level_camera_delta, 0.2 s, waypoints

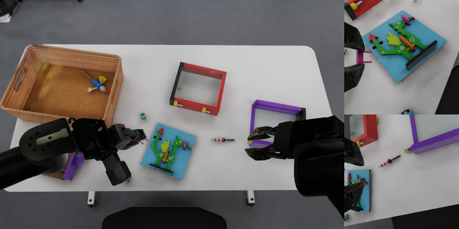R 242 714 204, -45 88 17, -35 -1 -94, 31. L -94 803 244, 41 88 25, -79 48 -38, 25. Camera 872, 2 92 39, 100 -2 0

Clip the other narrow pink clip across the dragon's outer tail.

R500500500500500500499 L513499502508514510475
